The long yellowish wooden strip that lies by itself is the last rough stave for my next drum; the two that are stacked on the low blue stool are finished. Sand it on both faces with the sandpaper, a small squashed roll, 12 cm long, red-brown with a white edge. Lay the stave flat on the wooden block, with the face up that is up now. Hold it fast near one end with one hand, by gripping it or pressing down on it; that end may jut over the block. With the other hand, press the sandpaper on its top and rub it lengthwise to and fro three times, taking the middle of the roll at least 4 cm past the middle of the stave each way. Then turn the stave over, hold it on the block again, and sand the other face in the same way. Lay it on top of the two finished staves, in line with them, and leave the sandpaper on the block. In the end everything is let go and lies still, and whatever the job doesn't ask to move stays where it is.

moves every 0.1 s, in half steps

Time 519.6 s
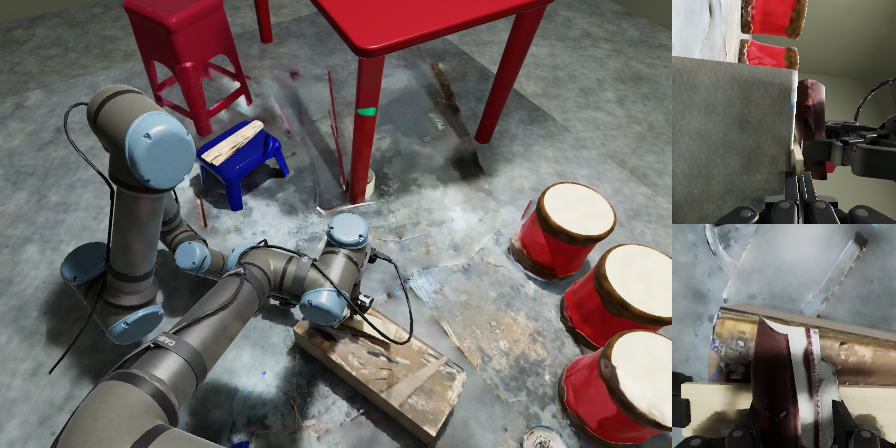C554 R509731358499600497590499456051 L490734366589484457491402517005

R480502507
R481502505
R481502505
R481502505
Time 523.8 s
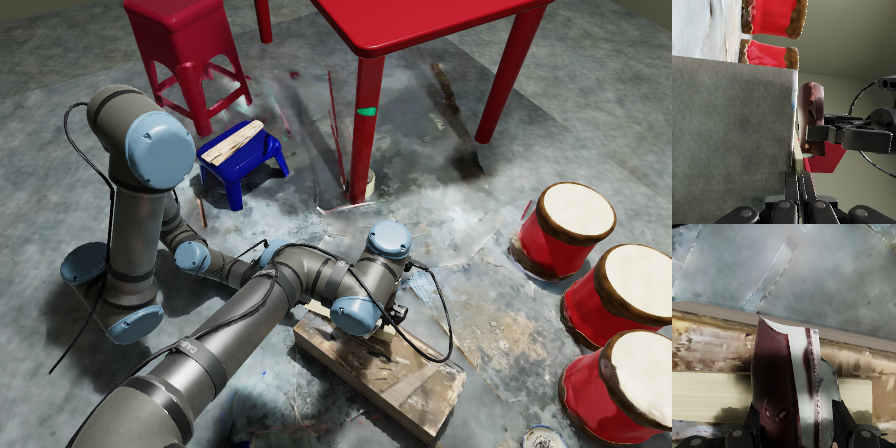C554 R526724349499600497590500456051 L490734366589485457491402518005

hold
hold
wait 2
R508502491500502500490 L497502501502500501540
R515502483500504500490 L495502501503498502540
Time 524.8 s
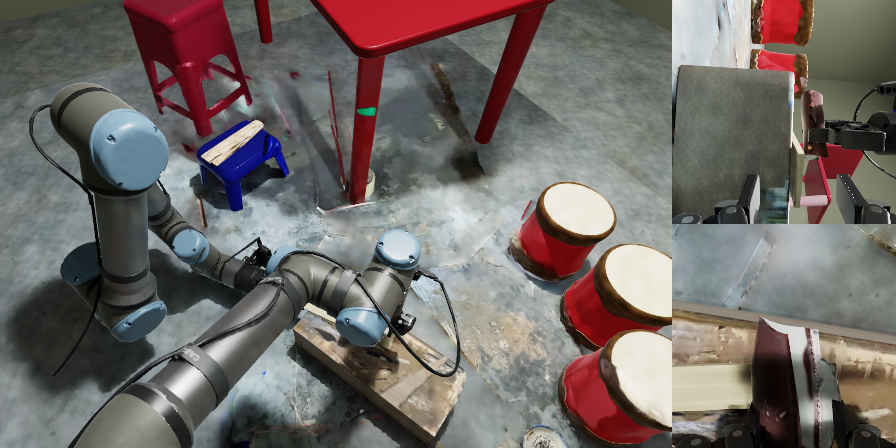C554 R531725344499600497588499453051 L487734367591492460495401509063

R520504474502504501490 L488494509511496504520
R520504474 L489494510510494503507
R520504474500504500490 L492490509510494503500
R519504476500504500490 L492490509510494503500
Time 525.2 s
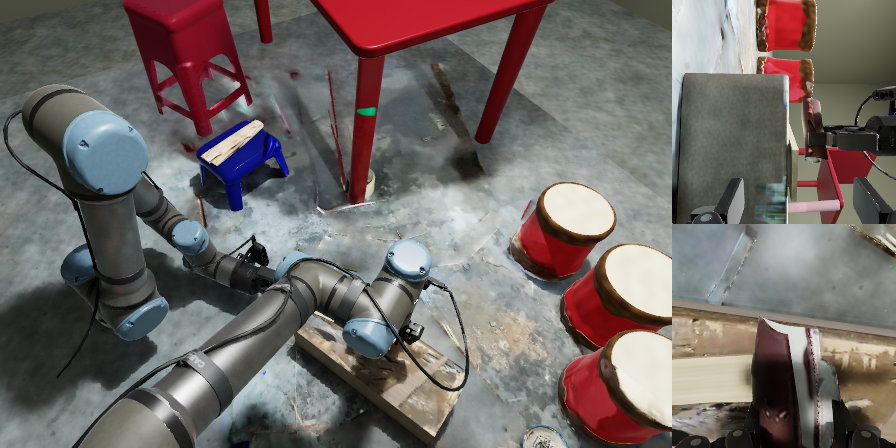C554 R534725340499600498587500451051 L485733368593496462498400504077

R520504474 L493486508508496502500
R520504474500504500490 L493486508506498501500
R520504474500504500490 L497486505503498502500
R520504474 L499484506
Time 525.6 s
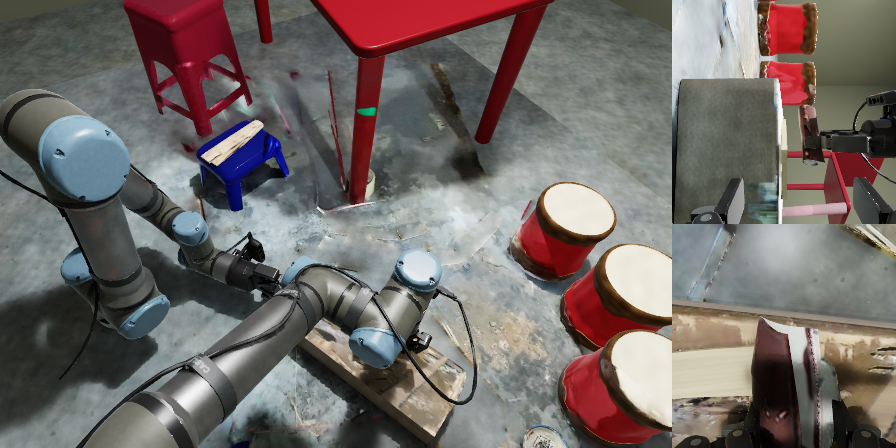C554 R538725335499600498586500448051 L483731369593500464500400500077

R520504474500504500490 L500484507
R520504474 L500484507
R520504474500504500490 L501484505
R520504474501504498490 L500484504
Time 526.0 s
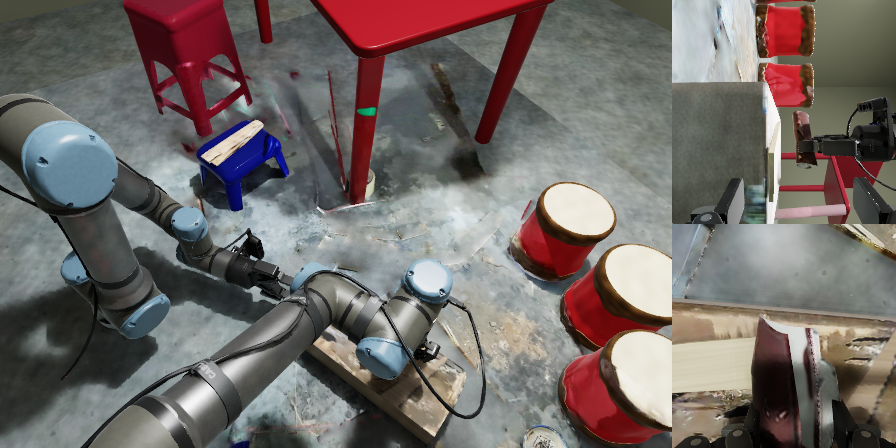C554 R541726332499600498585500447051 L483728370593500464500400500077

R520504474 L500484504501498498500
R520504474500504500490 L500484504
R520504474 L501484503
R520504474502504501490 L501484503
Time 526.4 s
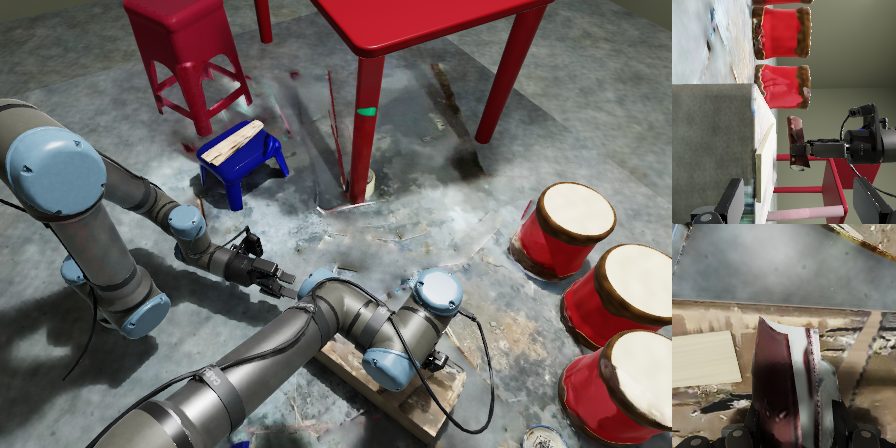C554 R545726327500600499583499444051 L483725370594500465500400500077

R520506474502504501490 L501482505
R519506476 L501484505
R512506484 L501488505
R511506485500502500490 L501490503502498501500
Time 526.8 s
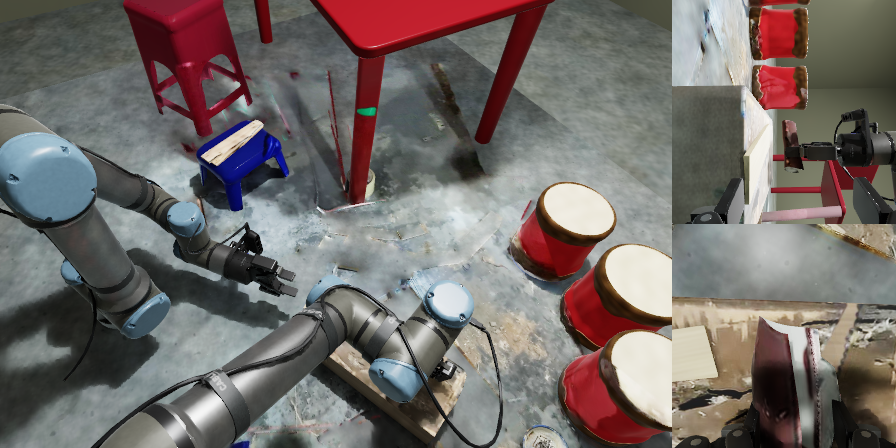C554 R548726323500600500582500443051 L483723371594500465500400500077

R511506485 L500490504
R512506484 L500488504
R511508485500502500490 L502490504
R511510485 L502490504
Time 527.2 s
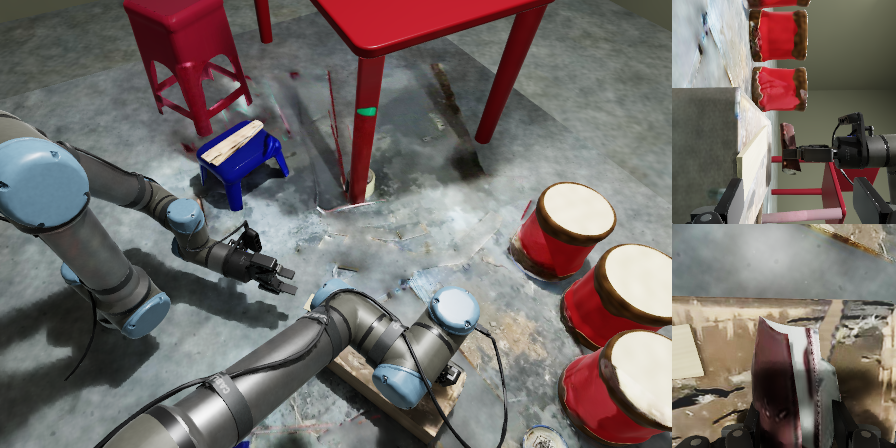C554 R550727320500600500581500441051 L483721371594500466500400500077

R511510485 L501490503
R509510489 L501492503
R508512491500502500490 L501492503
R507514492 L501494503
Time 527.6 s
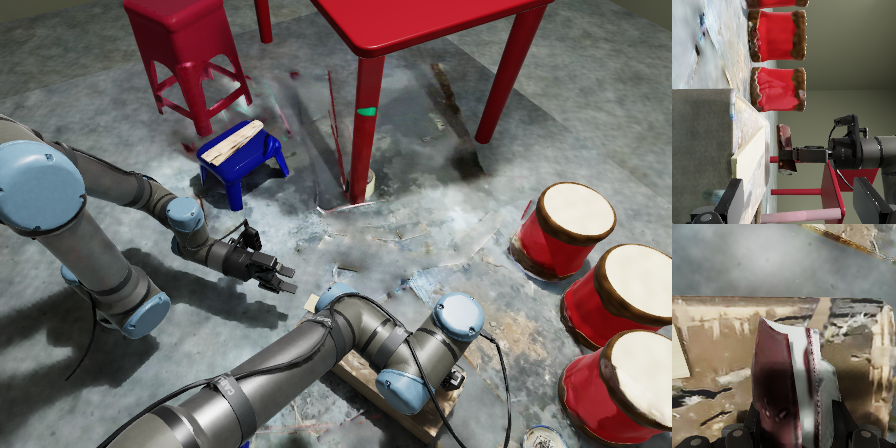C554 R552728319500600500580500441051 L483720371594500466500400500077

R504514493 L501492503
R503512495 L501494503501498498500
R503512495 L501494503
R504512493 L501494503
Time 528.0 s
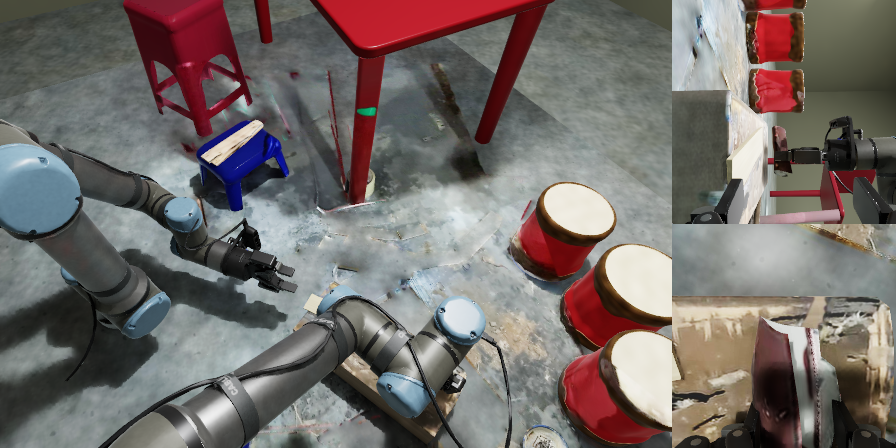C554 R553729318501600501580500440051 L483719371594500466500400500077

R503510495 L502496501
R500510496 L501496503
R500510496 L501496503
R502510497 L501496503
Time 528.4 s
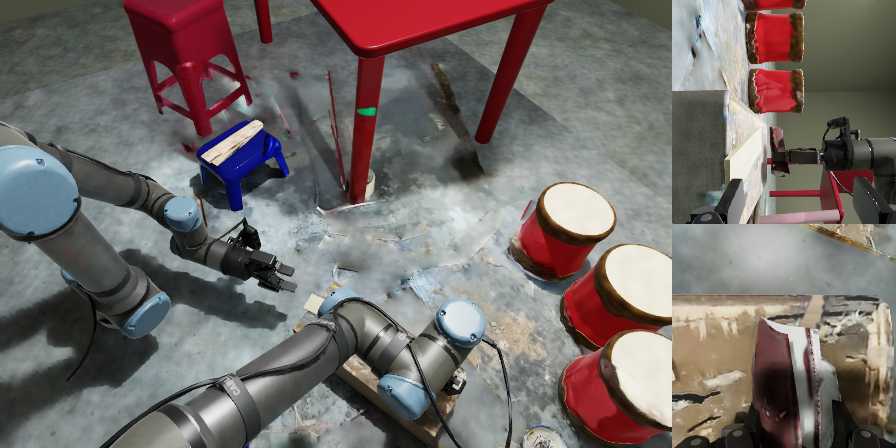C554 R553730318501600501580500440051 L483718372594500466500400500077

R502510497 L502496501
R501510498 L502496501
R501510498 L501496503
R502510497 L501496503
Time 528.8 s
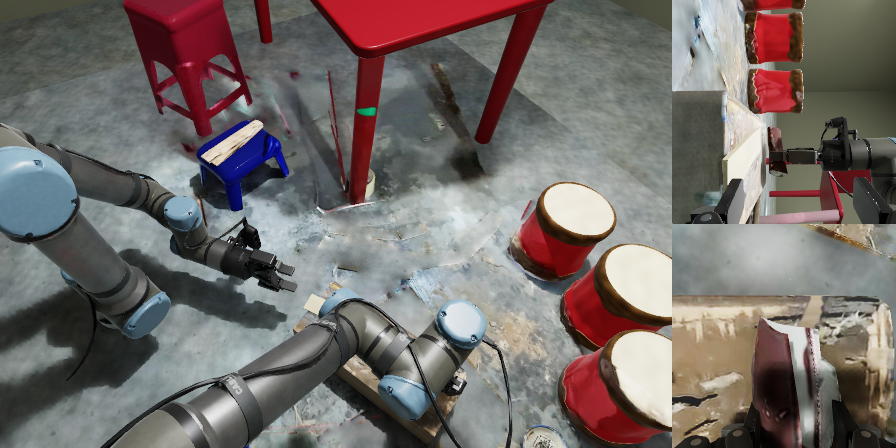C554 R553731318501600501580500440051 L483718372594500466500400500077

R500510496 L501496503
R500510496 L502494501
R500512496 L501494503
R502512497 L501496503
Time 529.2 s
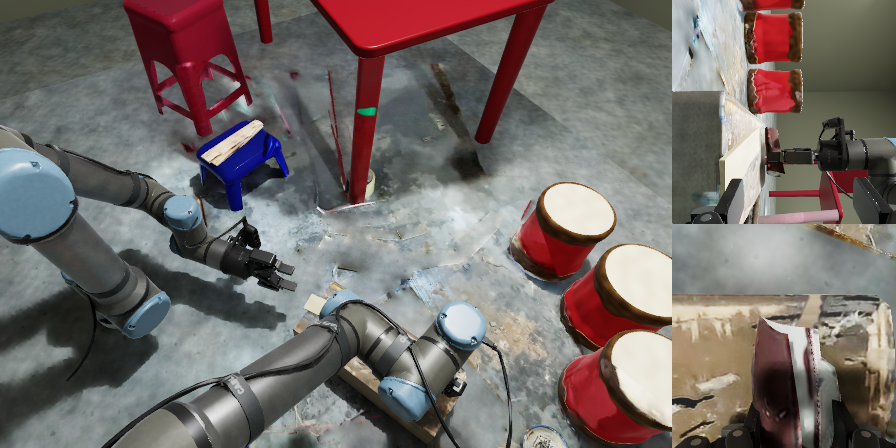C554 R553732317501600501580500440051 L483717372594500466500400500077

R501510498
R501506498
R499504497
R499504497
R499504497
R499504497
R499504497
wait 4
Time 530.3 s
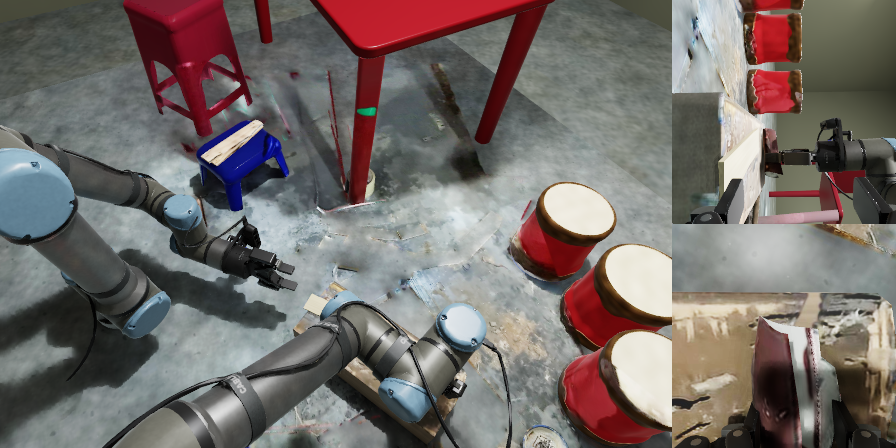C554 R553733317500600500580500440051 L483717372594500466500400499077

hold
L502496497500502500500
L507486483502512497500
L513474466503526495500
L519464448504542493500
L517462436508554493500
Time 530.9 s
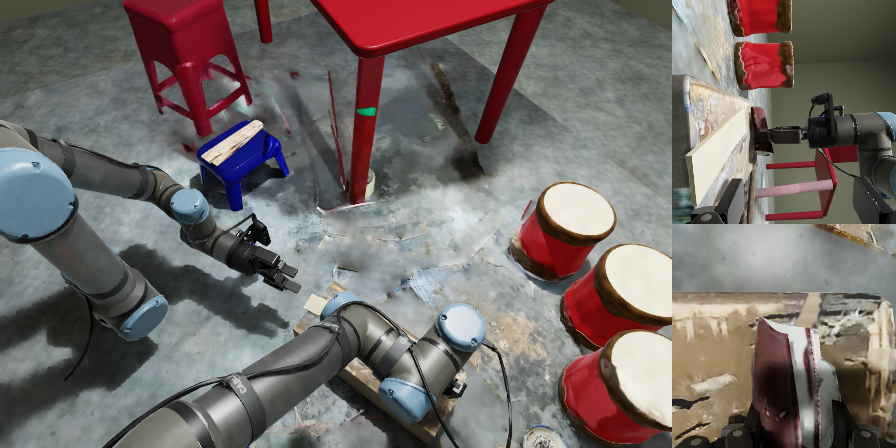C554 R553733317500600500580500440051 L486712366587498450496400497077

L513464426513566494500
L504474421518572497500
L499486423522578501500
L492500430531578506500
